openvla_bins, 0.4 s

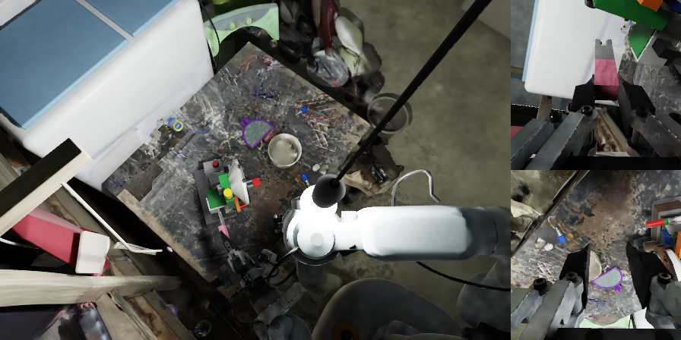R 81 121 795, -4 7 100, -99 9 -4, 29. L -83 173 853, -56 -70 45, 33 31 89, 18. Camera 1099, 0 -33 -94

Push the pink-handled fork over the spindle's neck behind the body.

128 128 128 128 128 128 81 126 122 154 131 85 153 0
